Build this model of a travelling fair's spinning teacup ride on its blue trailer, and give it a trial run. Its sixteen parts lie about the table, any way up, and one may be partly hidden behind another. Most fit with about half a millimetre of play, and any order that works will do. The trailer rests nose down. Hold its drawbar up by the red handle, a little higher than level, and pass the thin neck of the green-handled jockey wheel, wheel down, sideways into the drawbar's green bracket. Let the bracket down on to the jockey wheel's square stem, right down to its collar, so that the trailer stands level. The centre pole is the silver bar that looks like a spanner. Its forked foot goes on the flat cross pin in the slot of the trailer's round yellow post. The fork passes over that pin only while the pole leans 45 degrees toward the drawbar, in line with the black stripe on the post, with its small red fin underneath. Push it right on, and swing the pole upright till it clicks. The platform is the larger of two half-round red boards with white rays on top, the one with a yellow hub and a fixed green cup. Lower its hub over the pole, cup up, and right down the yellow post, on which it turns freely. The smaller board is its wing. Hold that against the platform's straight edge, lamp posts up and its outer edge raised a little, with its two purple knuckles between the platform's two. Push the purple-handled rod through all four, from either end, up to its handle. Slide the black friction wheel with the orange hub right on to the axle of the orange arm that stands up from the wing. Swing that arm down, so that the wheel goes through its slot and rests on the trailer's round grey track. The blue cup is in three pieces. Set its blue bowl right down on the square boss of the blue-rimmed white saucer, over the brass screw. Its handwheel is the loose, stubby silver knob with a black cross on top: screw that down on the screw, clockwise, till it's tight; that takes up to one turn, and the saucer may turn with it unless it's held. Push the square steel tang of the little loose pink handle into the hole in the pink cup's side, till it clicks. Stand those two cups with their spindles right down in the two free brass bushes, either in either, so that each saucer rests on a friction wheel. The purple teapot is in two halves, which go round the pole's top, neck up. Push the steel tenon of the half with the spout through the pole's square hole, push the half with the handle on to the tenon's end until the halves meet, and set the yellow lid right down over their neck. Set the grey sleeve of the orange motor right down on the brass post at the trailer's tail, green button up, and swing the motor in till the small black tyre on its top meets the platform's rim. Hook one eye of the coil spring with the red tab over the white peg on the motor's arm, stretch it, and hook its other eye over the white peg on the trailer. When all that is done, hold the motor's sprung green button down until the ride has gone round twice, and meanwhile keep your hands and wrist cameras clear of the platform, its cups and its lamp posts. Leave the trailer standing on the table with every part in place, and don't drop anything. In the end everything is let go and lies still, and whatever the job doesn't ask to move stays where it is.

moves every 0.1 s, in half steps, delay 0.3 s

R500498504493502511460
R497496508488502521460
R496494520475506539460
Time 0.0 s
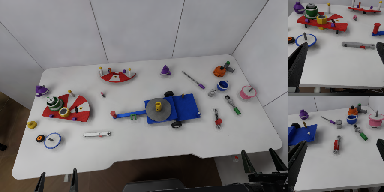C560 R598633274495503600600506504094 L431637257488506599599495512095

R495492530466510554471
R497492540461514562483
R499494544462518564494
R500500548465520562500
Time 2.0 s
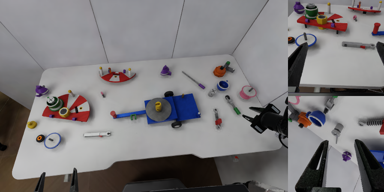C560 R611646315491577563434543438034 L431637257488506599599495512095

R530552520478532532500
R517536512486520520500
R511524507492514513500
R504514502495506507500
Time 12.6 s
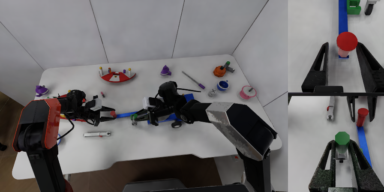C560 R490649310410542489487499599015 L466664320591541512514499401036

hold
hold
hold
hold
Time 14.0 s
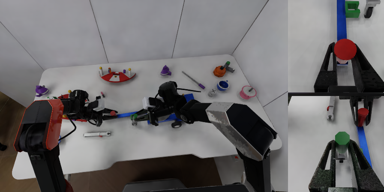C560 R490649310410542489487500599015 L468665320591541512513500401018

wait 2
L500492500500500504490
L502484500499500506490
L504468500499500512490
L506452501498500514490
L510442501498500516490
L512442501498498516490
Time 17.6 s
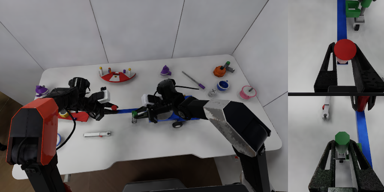C560 R489651314410543489487500599015 L470651320580559511513500401018

R502502516
R500500520
R500500520
R500500500500500500490
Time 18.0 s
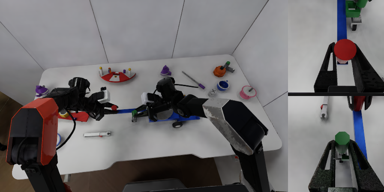C560 R489651315411543487487501599015 L470651320580559511513500401018

hold
hold
R500500504
R502498504
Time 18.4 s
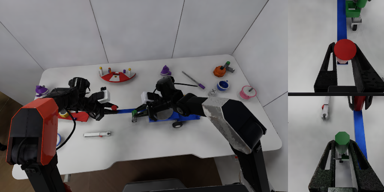C560 R489651315411543486485503599015 L470651320580559511513500401018

R504496502504506500490
R503496508504506500490
R501496512
R501498508
R501500510
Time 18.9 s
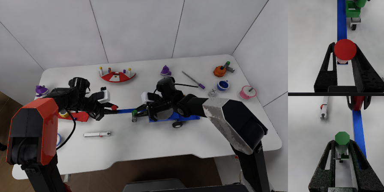C560 R489651316410543488487501599015 L470651320580559511513500401018

R501502510
R501502506
hold
hold
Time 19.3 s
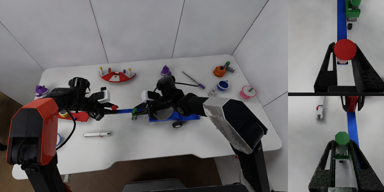C560 R489650318410543490489500599015 L470651320580559511513500401018

hold
hold
hold
hold
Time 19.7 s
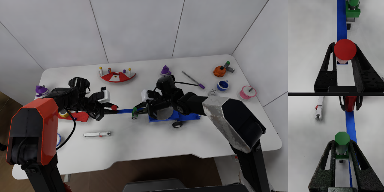C560 R489650318410543489488500599015 L470651320580559511513500401018

hold
R498500498502498500490
R496502496
R494502495500498498490 L498504500
R494502495500498496490 L496510500500500498490
R496500498 L494516499498500496490
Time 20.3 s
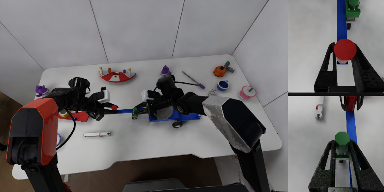C560 R489650318410543489488500599015 L470651320580559511513500401018

R496500498501500494490 L494518499
R494502497501500494490 L494520499499500494490
R490500497503498494490 L494522499
R492500497503498494490 L494524499499500494490
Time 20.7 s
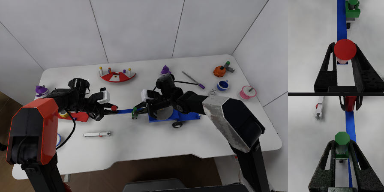C560 R489651318411545489487500599015 L470652320581557511513500401018

R492500497501500494490 L494524499499500494490
R494500497501500494490 L494526499
R494500497501500494490 L494526499498500496490
R494502497501500494490 L494526499
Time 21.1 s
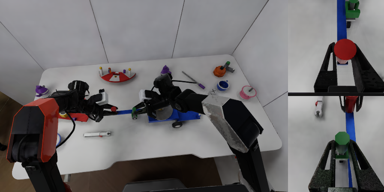C560 R488651318413548488487500599015 L470654320584553511513500401018

R496500498 L494522499
L496516500
L496514500
L498514500
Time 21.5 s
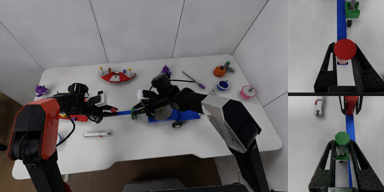C560 R488651318415551488487501599015 L469657320586550511513500401018

L496514500
L496512500
L498510500
L498510500
L498506500
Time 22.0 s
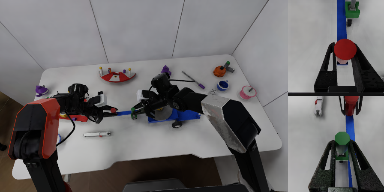C560 R487651318415552489487501599015 L469657320586550511513500401018

L498506500
L498506500
L500506500
L500504500
L498504500
L498504500
hold
hold
L500500500
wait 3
R500500500500500500514 L500498500500500500514
R500500500500500500511 L502496500500500500511
R514492504500500500509 L490486497502500498508
R529486509 L476476495
R543474511 L460466495
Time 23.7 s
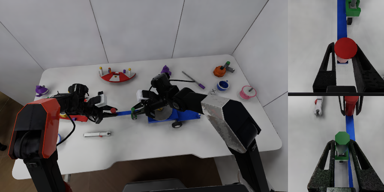C560 R487651318415552489487501599021 L468658320585551511514499401024

R553466514 L450462498
R541472511 L460468499
R527480509 L472476501
R513492506 L488484499
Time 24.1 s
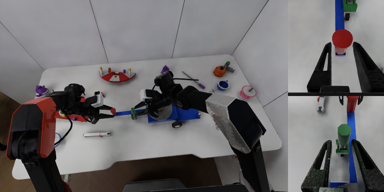C560 R492649318416552488486500599025 L464656319585552510512499401028

R507498505 L496488500
R504500502 L500490500
R504498502 L502490498
R504498504 L502488498
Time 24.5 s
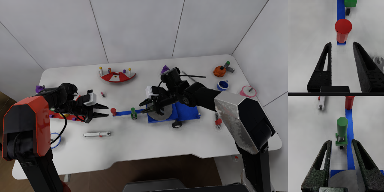C560 R496645319416552488486500599025 L459653319584552511514499401028

R502498502 L502488498
L502490500
L500494500
L500496500
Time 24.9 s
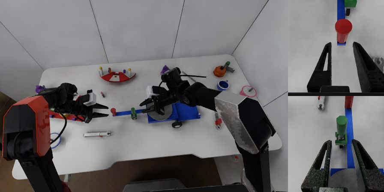C560 R497646319415552488487501599025 L459653319585552511514499401028

hold
hold
hold
hold
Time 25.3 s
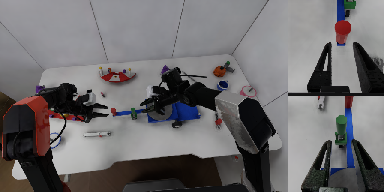C560 R497646319415552488487501599025 L459652319585551511513499401028

R513496514500508498540 L495488493502492496500
R527492527498514496540 L489476489505484493500
R560480555499526494538 L479454473512472485500
R584474574499536492519 L472434463518464482500
R602468580499542490507 L467426452520462482500
R608470575497544490500 L467422452524462485500
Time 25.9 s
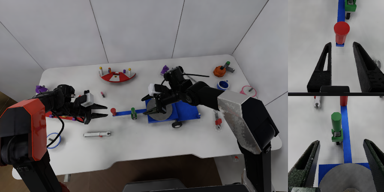C560 R500645322416553493492501600064 L458651317587547518521499402028

R613470565497544492500 L471428454524464487500
R616470560497544492500 L473432455524466487500
R619470552497544492500 L475434457522468486500
R621470548497546492500 L475438459519466488500
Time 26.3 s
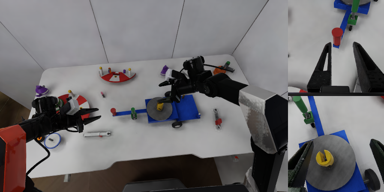C560 R519639337420558515520502598076 L453640311584532543546500411028

R621482550497546492500 L473438459520464486500
R621492554497546492500 L471438456520462486500
R612520563497544494500 L473444457517464488500
R604540572497542494500 L477446459517468488500
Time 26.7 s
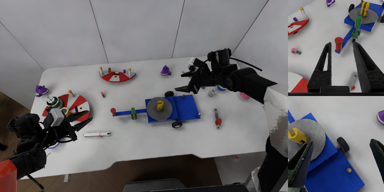C560 R542633347432563537549501587076 L448629304575517564565501424028

R600556574497540494500 L483458470515478492500
R600562572494540495500 L488472479511484495500
R603558566496538498500 L493486489504490496500
R608560563498538496500 L499494494
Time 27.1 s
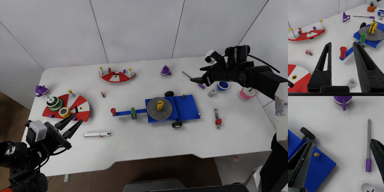C560 R562636360448566554572499570076 L443619297560504580580500439028

R612558557498540496500
R613558549498538498500
R612556541498538498500
R612554537498538498500
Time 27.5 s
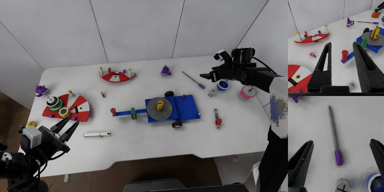C560 R582647372466568565588498548076 L442617294556500583583500444028

R596546527500530498500
R580538519500524498500
R555526510500518498500
R536518506500512500500
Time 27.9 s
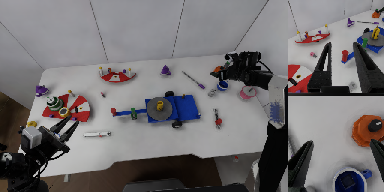C560 R603656380483569571597497525076 L442617294556500583583500444028

R516510504
R508506501
R504504500
R504504500
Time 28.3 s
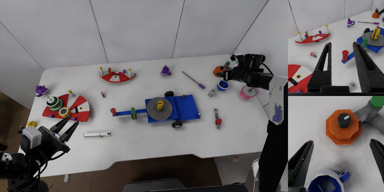C560 R612660382491568573599497515076 L442617294556500583583500444028

R504504500
R504504500
R502504500
hold
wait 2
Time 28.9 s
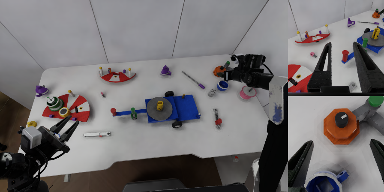C560 R613661382492568573599497514076 L442617294556500583583500444028

R497508510
R492518517
R491532527
R492538533
R490534533
R489528529
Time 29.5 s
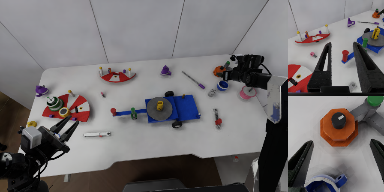C560 R613663384493568573599497513076 L442617294556500583583500444028

R492516521
R492510513
R493506505
R494504501
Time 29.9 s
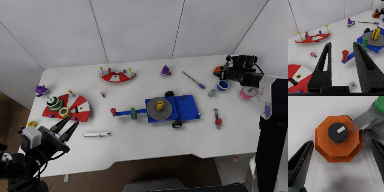C560 R613669390493568573599497513076 L442617294556500583583500444028

R492500499
R492500499
R492500499
R494498499
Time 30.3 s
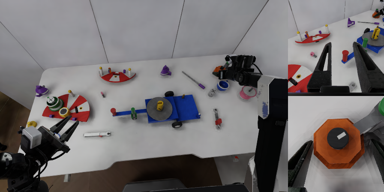C560 R613670391493568573599497513076 L442617294556500583583500444028

R496498500
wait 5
R500500500498498500468
R500500500498498500468
R500498502500500500480
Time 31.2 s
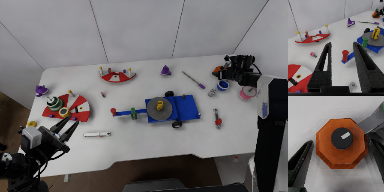C560 R612670391492568573599497514076 L442617294556500583583500444028

R502498502502500500486
R502498502502500500486
R502498502500500498486
hold
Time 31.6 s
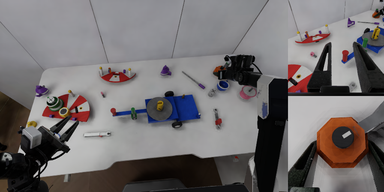C560 R612670391492569572599497514059 L442617294556500583583500444028

hold
R504486500
R506472501
R506456501
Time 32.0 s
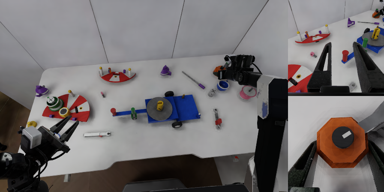C560 R612670391492569572599497514059 L442617294556500583583500444028

R504438504
R501434508508500499490
R503440510510500499490
R503464506506500499490
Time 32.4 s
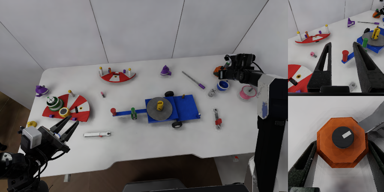C560 R612669390492572569599498514059 L442617294556500583583500444028

R504476504
R504480504
R504480504
R503480506
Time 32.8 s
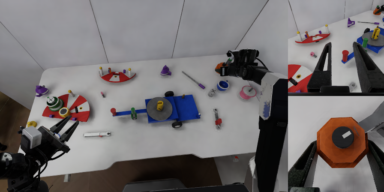C560 R612663390492571570599497514059 L442617294556500583583500444028

R503480506
R504482504
R502488502
R502494502
hold
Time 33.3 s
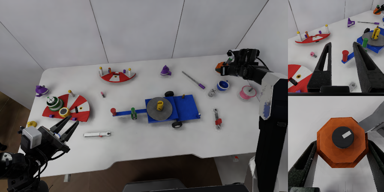C560 R612662391492570571599497514059 L442617294556500583583500444028

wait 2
R483496490500494500490
R464492478498488500490
R435484448496478500490
R414478428496470500490
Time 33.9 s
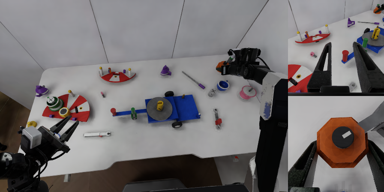C560 R612661391492569572599496514059 L442617294556500583583500444028

R402480410494466501490
R407482403496468502490
R417488396496468500490
R422492390494468499490
